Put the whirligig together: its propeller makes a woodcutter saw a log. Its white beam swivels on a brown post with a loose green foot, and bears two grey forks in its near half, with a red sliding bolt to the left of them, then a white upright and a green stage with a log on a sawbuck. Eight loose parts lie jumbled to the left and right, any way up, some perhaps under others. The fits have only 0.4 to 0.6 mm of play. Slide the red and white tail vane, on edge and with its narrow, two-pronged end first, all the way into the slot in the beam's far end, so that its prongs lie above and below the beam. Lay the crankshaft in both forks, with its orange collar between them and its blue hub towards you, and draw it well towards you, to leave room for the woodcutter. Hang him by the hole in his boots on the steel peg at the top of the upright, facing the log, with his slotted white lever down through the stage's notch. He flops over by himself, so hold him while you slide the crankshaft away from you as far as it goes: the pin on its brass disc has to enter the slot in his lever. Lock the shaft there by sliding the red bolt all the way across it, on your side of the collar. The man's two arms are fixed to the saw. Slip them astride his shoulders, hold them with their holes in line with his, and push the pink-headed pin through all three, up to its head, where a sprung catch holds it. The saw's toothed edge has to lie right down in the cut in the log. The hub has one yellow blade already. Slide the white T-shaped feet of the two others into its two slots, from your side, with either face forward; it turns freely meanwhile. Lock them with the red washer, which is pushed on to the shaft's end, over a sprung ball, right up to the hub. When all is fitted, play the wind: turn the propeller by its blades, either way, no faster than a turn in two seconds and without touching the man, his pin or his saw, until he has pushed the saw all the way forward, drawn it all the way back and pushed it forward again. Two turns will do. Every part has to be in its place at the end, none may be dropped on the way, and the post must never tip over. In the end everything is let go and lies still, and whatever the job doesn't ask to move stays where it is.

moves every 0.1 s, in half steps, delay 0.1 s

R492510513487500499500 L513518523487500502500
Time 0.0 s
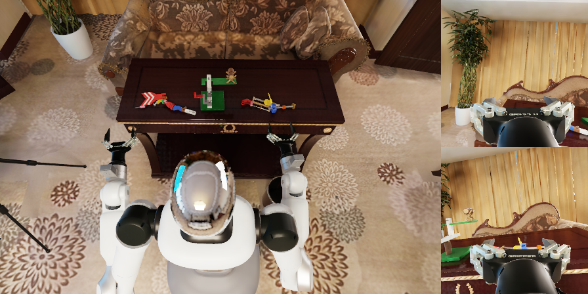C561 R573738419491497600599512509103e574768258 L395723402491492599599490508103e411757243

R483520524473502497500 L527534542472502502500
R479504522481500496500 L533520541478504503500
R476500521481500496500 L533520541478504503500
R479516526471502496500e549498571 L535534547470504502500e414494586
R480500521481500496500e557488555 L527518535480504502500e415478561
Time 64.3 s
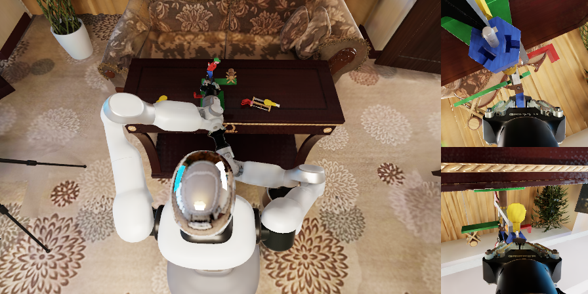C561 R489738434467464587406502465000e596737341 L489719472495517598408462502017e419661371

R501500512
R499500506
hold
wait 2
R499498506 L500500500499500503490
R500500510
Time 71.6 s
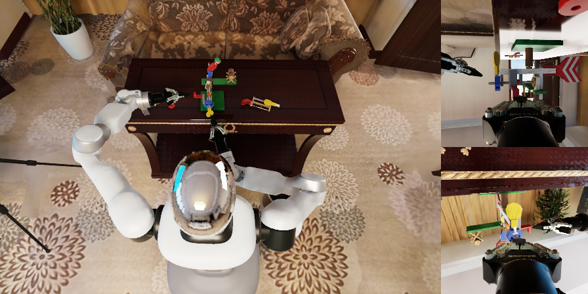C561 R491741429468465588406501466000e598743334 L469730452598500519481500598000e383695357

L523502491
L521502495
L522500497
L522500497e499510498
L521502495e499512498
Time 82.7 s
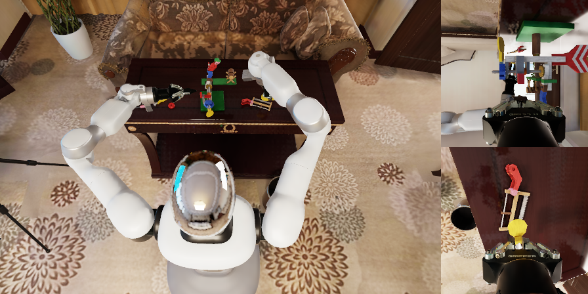C561 R567749461534591522513473595015e579663363 L477720449598506518482500598000e377693352

R458486478517494515490 L550456485498506508500
R455490477520498518490 L556454483497506509500
R472484480520500511490e499422457 L555456484498506508500
R475488478518502512490 L558460482498506508500e511482509
R467492477517504518490 L562462484498504508500e515482511
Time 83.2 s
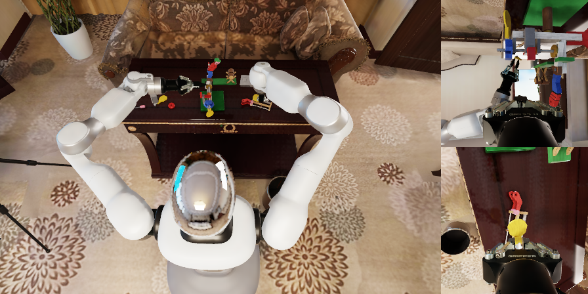C561 R556746457519590539515458589015e585648353 L488708446598513514485501599000e379685353

R471490479516504516490 L561456482500506507500
R469490480514506517490 L564466480498506508500
R465492481514510520490e513478474 L569476484498506511500
R468492481512510518490e511482478 L568480480500506510500
R464490479513512523490 L538488488501504504500
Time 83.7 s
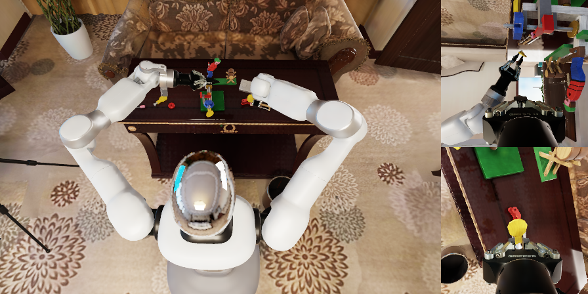C561 R546743453507585552530448580015e590642345 L505700442597522510489501599000e384680357

R458488478515516529490 L511498495
R453490477512518531490e528506481
R451494475509520530490e517504486
R458488481510522529490 L503502498
R458490481509522530490
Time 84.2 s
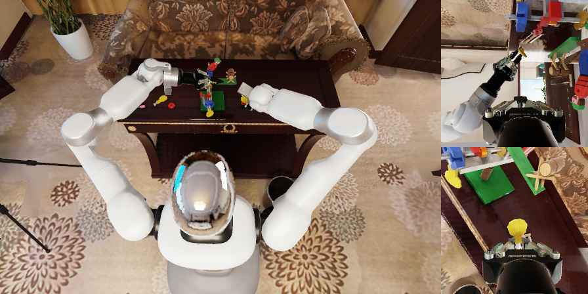C561 R538740449497579561555450567015e595643341 L507700442597523510490501599000e385678358

R456494479504520531490e506498491
R458494481503520532490e495486493
R467488484503522529490
R469492483502524528490
R465492485502524530490
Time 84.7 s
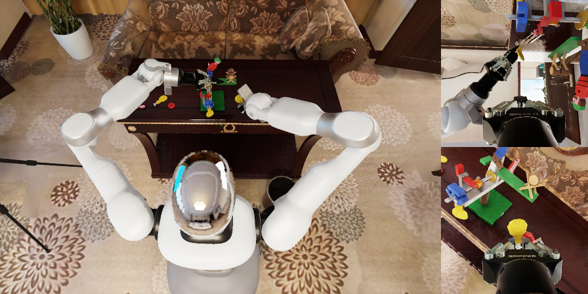C561 R529737445489574566579466551015e598644339 L507700441597523509490501599000e385678358

R463494484500524532490e502504503
R467494484499524530490e502506503
R468492485498522528490
R467492487497522531490
R469494487497524531490
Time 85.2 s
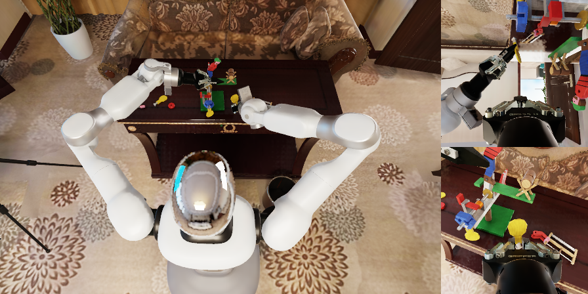C561 R521735442484570569595493529015e600648340 L507700441597523509490501599000e385678358

R468494485496524529490
R468494485494524531490
R470492489494524531490e512534511
R472494488496524529490e516542513
R471496486494524531490
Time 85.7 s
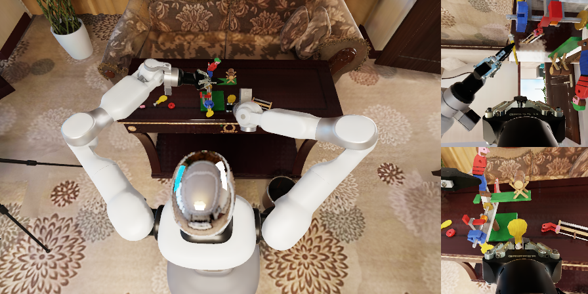C561 R515734439482568571598520506015e602653343 L507700441597523509490501599000e385678358

R470496484493522532490
R473492489494524531490
R476494490493524529490e514560520
R472496488493524529490e513574523
R470496489493524532490
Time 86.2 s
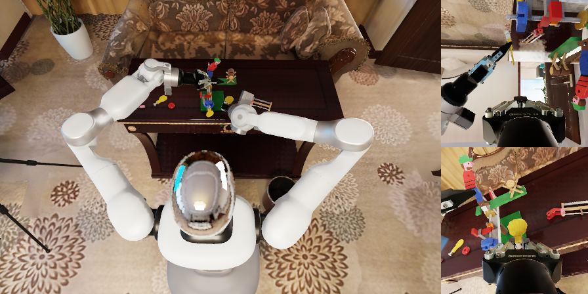C561 R509732437481567572588544483015e603663346 L507700441597523509490501599000e385678358

R469494487493522532490
R473494489492524530490e501560519
R473494489492524530490e500572522
R470496489493524532490
R480496492495512518490
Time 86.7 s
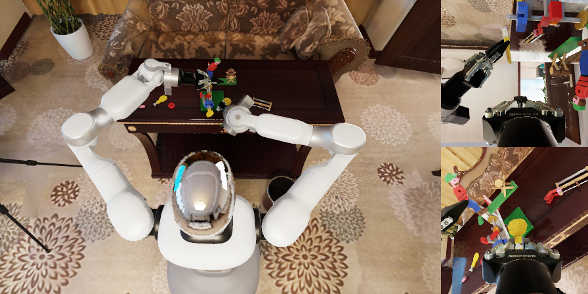C561 R504731435479566572569562463015e604676350 L507700441597523509490501599000e385678358

R483498492496510515490e496548512
R485496493494514519490e495562513
R482500491493514522490
R481494494496514519490
R483496492495516521490
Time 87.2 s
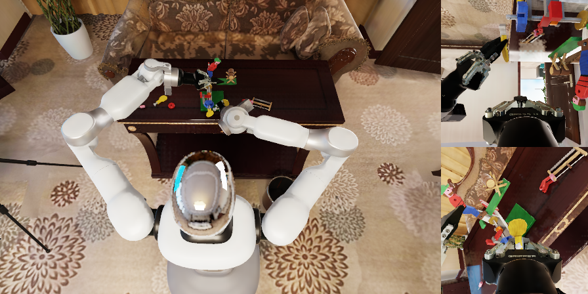C561 R501731433478565573551571451015e602687353 L507700441597523509490501599000e385678358

R480496492494516519490e481570515
R488498496496508512490e486562512
R488502496497502507490
hold
hold
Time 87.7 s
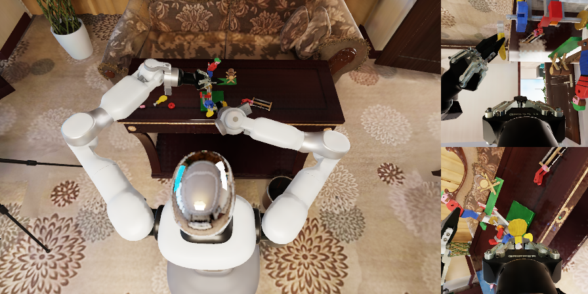C561 R498730432478565572541573446015e600695355 L507700441597523509490501599000e385678358

hold
hold
R498500508
R496502515503498498490
R495502511e492534503
R498504508e491544504
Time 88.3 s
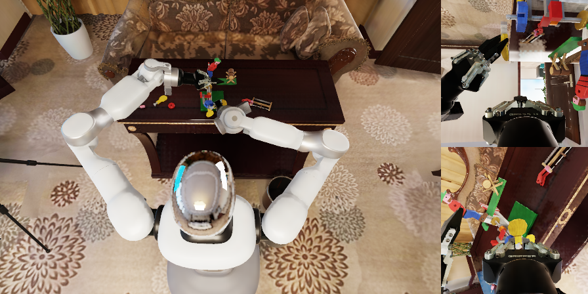C561 R498730434479564574543574448015e599696356 L507700441597523509490501599000e385678358

R497504509
R500502510
R500500510
R496500512e489528502
R498500511e489532502
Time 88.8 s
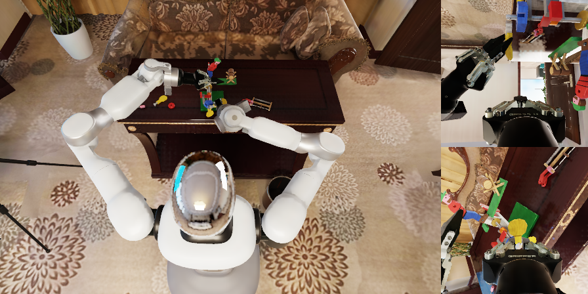C561 R498730436478564573543574448015e598700356 L507700441597523509490501599000e385678358

R497504502
hold
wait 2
R500500500
R499500503
hold
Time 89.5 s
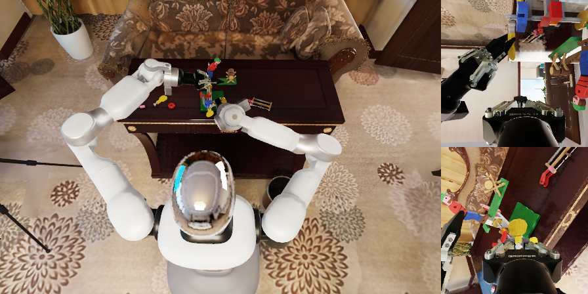C561 R498731437478564573543574448015e597704357 L507700441597523509490501599000e385678358

hold
hold
R499500503e497514499
Re497514499
hold
R501500502
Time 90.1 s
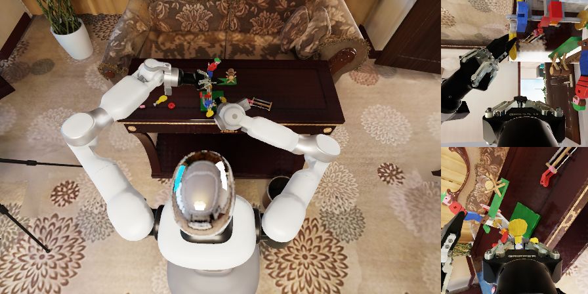C561 R498731438478565573543574448015e596705357 L507700441597523509490501599000e385678358

R499500503
R499500503
R499498503
R502498503
R501500504
hold
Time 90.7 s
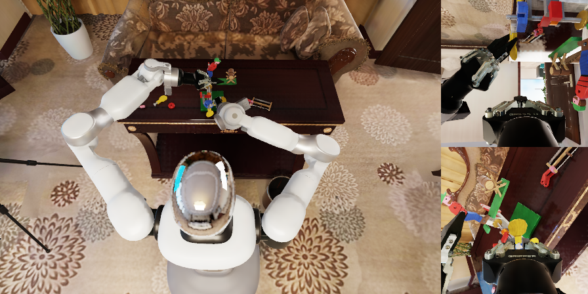C561 R498730438478565573543574448015e596706357 L507700441597523509490501599000e385678358

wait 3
R499500503
R500500507
R500500510
R500500510
R498500508502498499490
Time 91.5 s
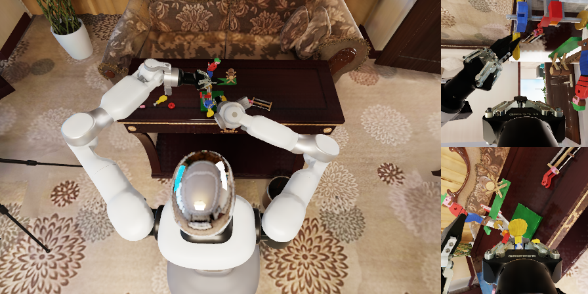C561 R498731440478564573543574448015e596706357 L507700441597523509490501599000e385678358

R498498508
R501500504
hold
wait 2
R501500502499500498514
R501500502499500498512
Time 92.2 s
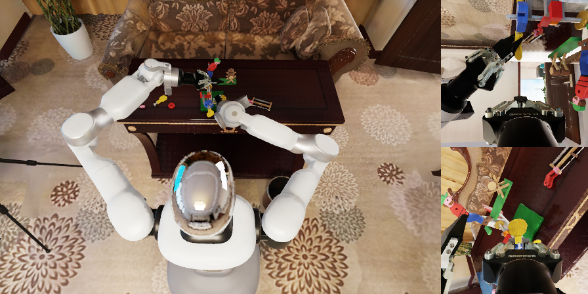C561 R498731441478564573544574449016e595706357 L507700441597523509490501599000e385678358

R501500502500500500510
hold
hold
hold
hold
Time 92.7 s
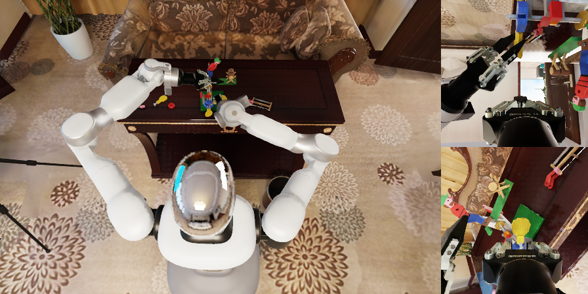C561 R498730441478564573544574449026e595705357 L507700441597523509490501599000e385678358

R505486479
R510470462
R508464463
R504474471
R501486477
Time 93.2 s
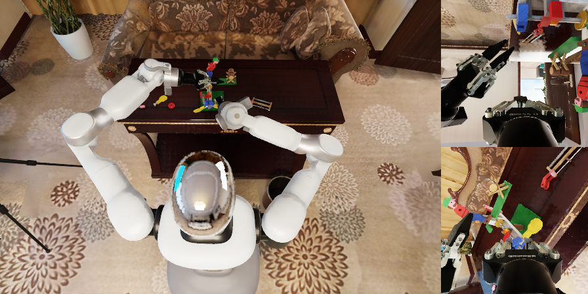C561 R499727435478565573544573448026e598703356 L507700441597523509490501599000e385678358

R500486483
R503488486
R504488488
R503490486
R501488487
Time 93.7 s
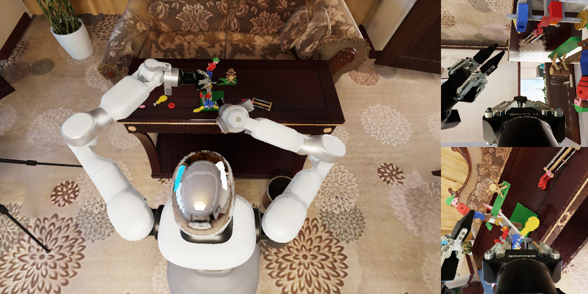C561 R500725431478565573544573448026e599702355 L507700441597523509490501599000e385678358

R500490490
R502492496
R502496499
hold
hold
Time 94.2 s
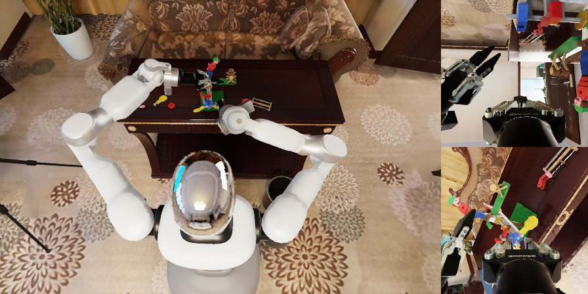C561 R500723429478564573544574449026e600701355 L507700441597523509490501599000e385678358

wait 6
L476514507494496509533
L450530515489494515533
L433534522490492517527
L430538526488490518510
L433536522489490520500
L434534524489488520500
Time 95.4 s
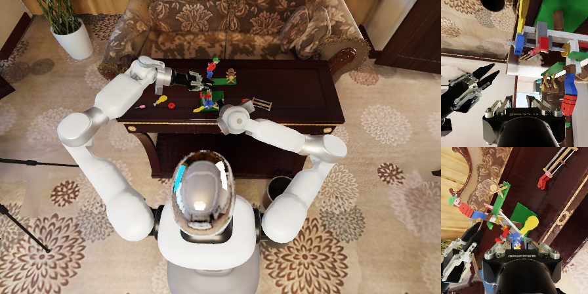C561 R500723429478564573544574449026e600701355 L495708444592537511485509598030e384676356

L433536522489488520500
L433536522489488520500
L435532523488488518500
L435532523489488520500
L433536522489486522500e498494497
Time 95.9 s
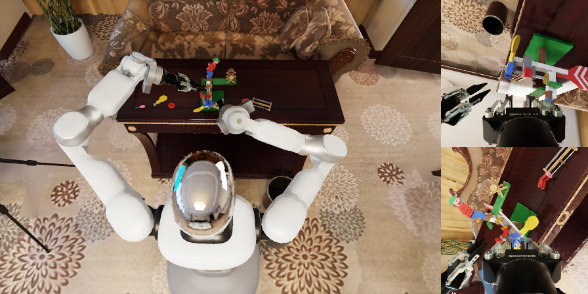C561 R500723429478564573544574449026e600701355 L480717448583553514473516595030e383672354

L444530517491488518500e501494497
L445528519491488516500
L434534521490484521500
L443530520491486518500
L446528517491488518500
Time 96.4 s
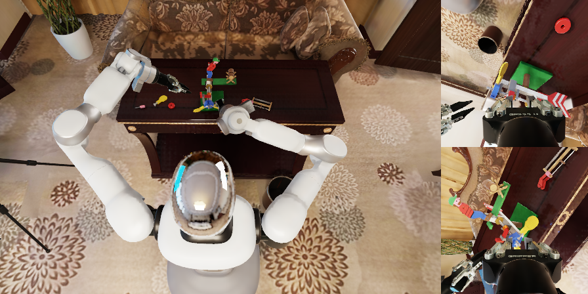C561 R500723429478564573544574449026e600701355 L464727453570570518459519589030e384669354

L438536519490486521500
L442530518494486519500e514472503
L442530518494486519500e517470503
L436534520493484522500
L439532520495484521500
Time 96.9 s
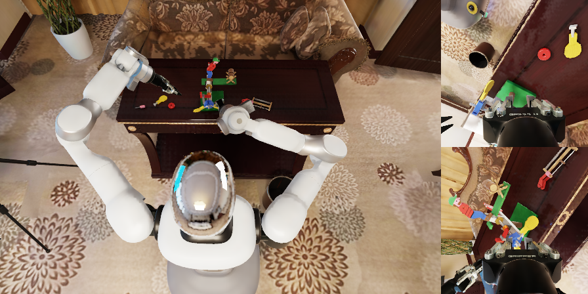C561 R500723429478564573544574449026e600701355 L451735456556581519447518583030e387664355

L440530519494486519500
L438532519494486519500e527478511
L436534520495484521500e530476511
L432536520496484522500
L435534518496486519500
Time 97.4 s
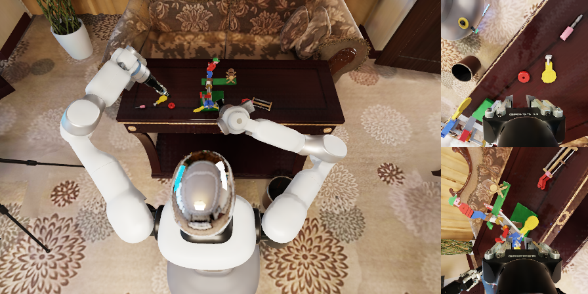C561 R500723429478564573544574449026e600701355 L436744460538590520434512574030e392661358

L438534519497488517500
L457522512498492511500e524488510
L465516512498492508500e527482511
L462512512500492510500
L462514512500492510500
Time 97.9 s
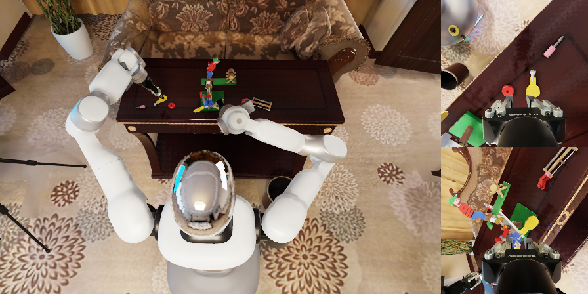C561 R500723429478564573544574449026e600701355 L425750463527594520427506569030e397660361

L472514509500494507500
L478512508499496506500e522490507
L479508505e525486507
L479504505500498507500
L480504506502496506500
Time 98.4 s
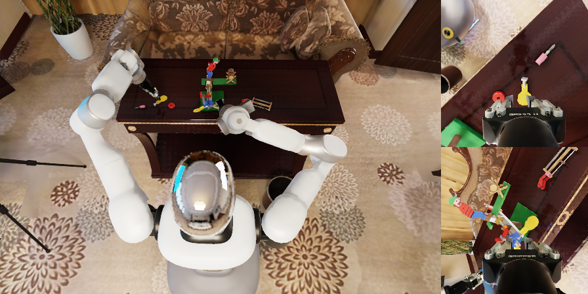C561 R500723429478564573544574449026e600701355 L420754464521596520425503566030e401659362

L486504505
L488506504499496503500e522492507
L489504502e522492507
L488498504
L493496505
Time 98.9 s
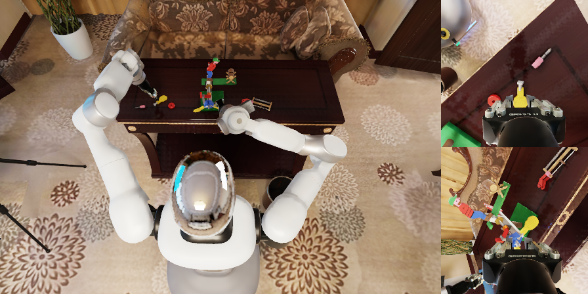C561 R500723429478564573544574449026e600701355 L418755465518596520423501564030e404658364

L495498503
L497498502
L497498502
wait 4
L502522503
L507544510
L513550508
L513538508e524518517
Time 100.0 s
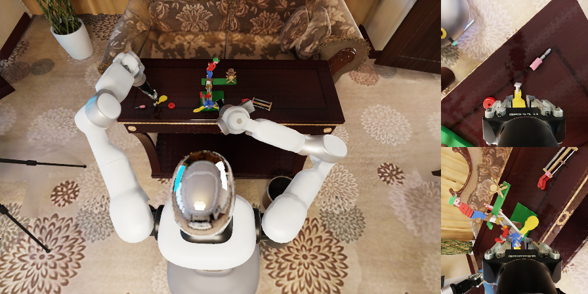C561 R500723429478564573544574449026e600701355 L418762466517596520423501564030e405660365

L508522509e525506515
L501518504
L499508503
hold
L502502499500500500470
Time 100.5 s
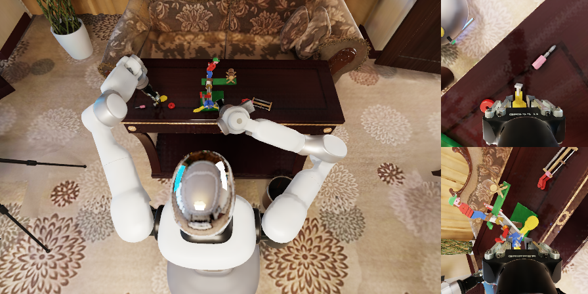C561 R500723429478564573544574449026e600701355 L419765468518596521423500564030e407662367

L503502498500500500469
L503502498499500498478
L503502498499502498486
L500502500500500500486
L500502500498500501486
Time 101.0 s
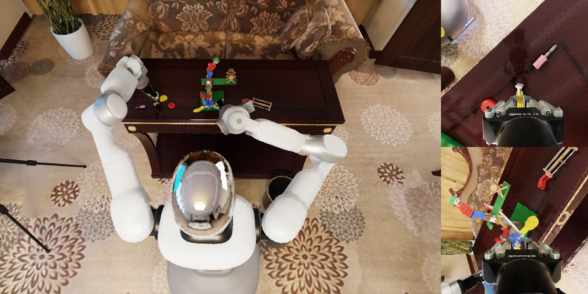C561 R500723429478564573544574449026e600701355 L419765468518596521423501564014e408662367

L502492499
L500484500
L498468501
L498454504e517470496
L501442504e522464492
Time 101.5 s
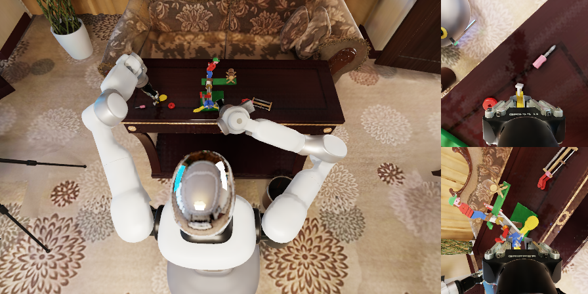C561 R500723429478564573544574449026e600701355 L419762467518596519423502564014e408661367

L498438504
L498460504
L498484504
hold
hold
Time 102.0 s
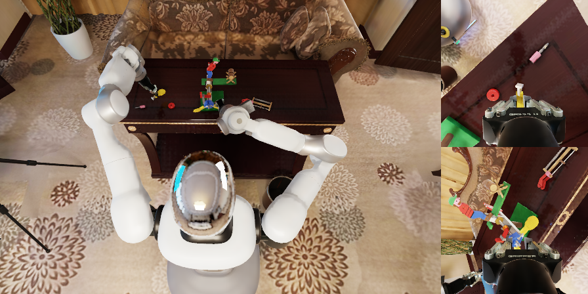C561 R500723429478564573544574449026e599702355 L419753468518596520423501564014e410655365

hold
R487496499501502512500 L522482490511496495490
R476490500503504522500 L543466478519492489490
R471492496503504525500 L563460461519492485490
R467492494503504529500 L570474457520494484490e461436432
R461490493502504535500 L571474456524494481490e462444431
R469500490499502527500 L544486462515496490490
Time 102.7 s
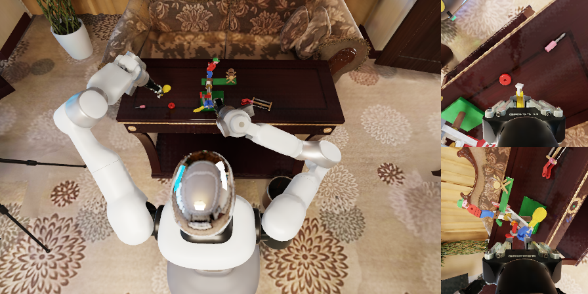C561 R494720429468556577526583450026e597713354 L430743464525588540418497557014e400642352

R468496493500500529500 L546490461518496488490
R462486497501500536500 L556480469529494482490
R457490493499500542500 L564478459531494478490
R458488495499500542500e434612458 L565484457530496480490
R457490493497498541500e423612451 L562484460530496480490
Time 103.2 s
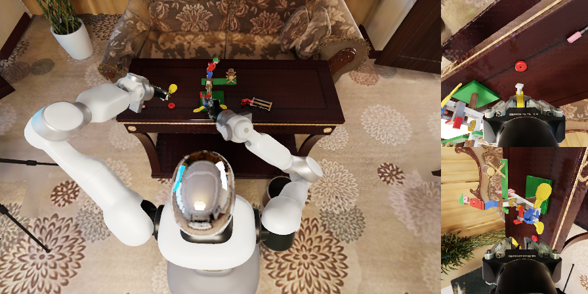C561 R485717428454543577500587451026e587738348 L441738458532572562414494551014e389638338

R458488495498498543500 L560484464531496478490
R461486496497498541500 L556486464531496478490
R458490492494496541500e414580442 L556486464531498478490
R458486495494494541500e409574441 L554490465531498481490
R459492497492494542500 L552490467531496481490
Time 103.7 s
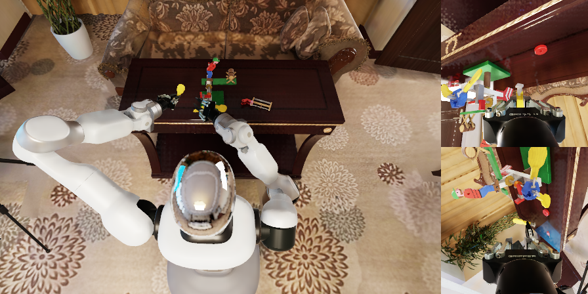C561 R474712427439525575471581449026e568760336 L453732452539543581411494545015e379645334

R461492500491494540500 L552488467531496478490e482558527
R457492498491492540500 L552490467531498478490e482572534
R476496500494496523500e474516477 L551490468530496477490
R494506502496498508500e508500497 L553488468530496477490
L559490466530498477490e488620542
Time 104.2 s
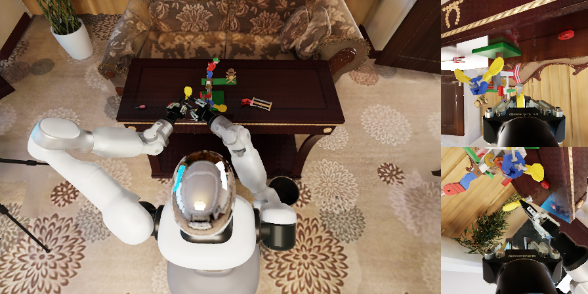C561 R465710426430510571452567443026e554769325 L467728444540506591408498540015e377664343

L558492468530498477490e472662526
L547492473527496476490
L545490477524496479490
L536492482518498483490e511600512
L529498485513498487490e511580505
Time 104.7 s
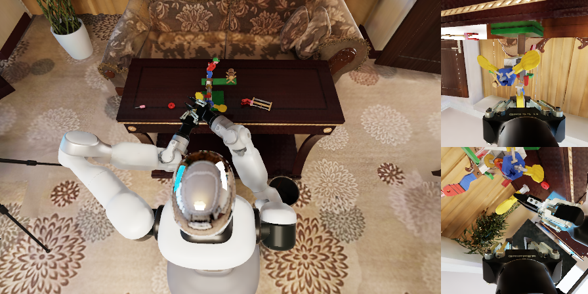C561 R465710426430510571452567443026e555769326 L480726436538479590408503540015e377692351

L520498491510498490490
L523500491509500492490
Re511496505 L517496493507500493490e504556492
Re511496505 L513500494505500494490e500558486
L505498497505498494490
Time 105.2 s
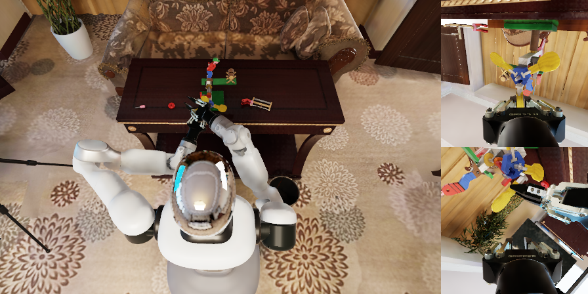C561 R465710426430510570452567443026e556768326 L486726433537469588409507541015e379707352

L506498498504498495490
L512498496504500495490e505546487
L511496495505500494490e504556481
hold
L498498504
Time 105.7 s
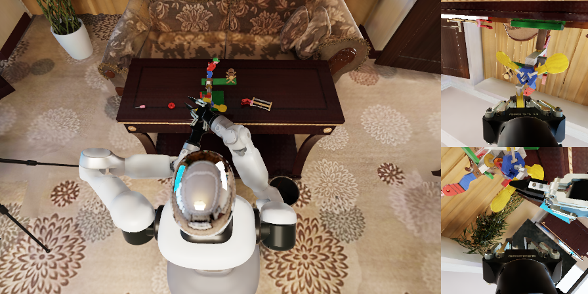C561 R465710426430510571452567443026e556768326 L489726431535464586409510541015e380718349

L498496504e498508494
Le498508494
L497498502
L497498502
L497498502
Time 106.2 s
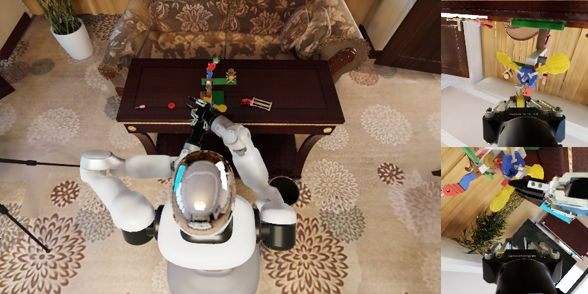C561 R465710426430510570452567443026e556768326 L489726432535464586409510541015e380719348

hold
hold
hold
hold
hold
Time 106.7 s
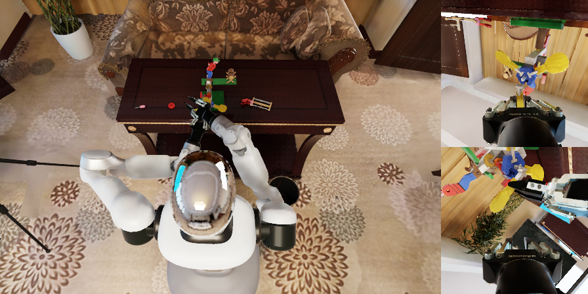C561 R465710426430510570452567443026e556768326 L489725432535464586409510541015e380720347

hold
L497500507503500498490
L495498513505502497490
L496498512e498528482
L498498511e496534476
L495502513
L498500511
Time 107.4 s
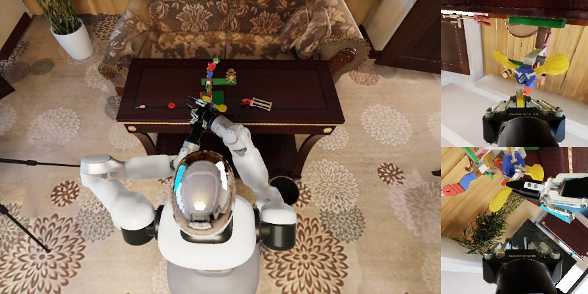C561 R465710426430510570452567443026e556768326 L488725434535461585410510542015e380724345

L501500512e503524486
L502498513e503532483
L499500513
L500498507
Le503510498
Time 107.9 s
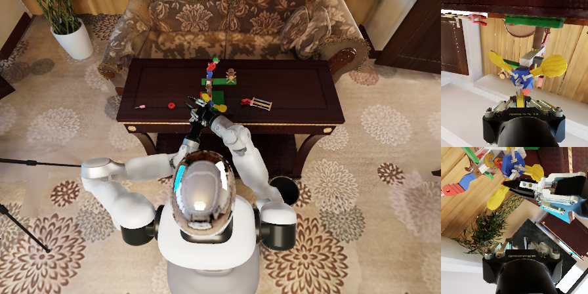C561 R465710426430510570452567443026e556768326 L487725437535461585410510541015e380727343

Le502510496
hold
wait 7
L501500502
Le504524485
Le504530481
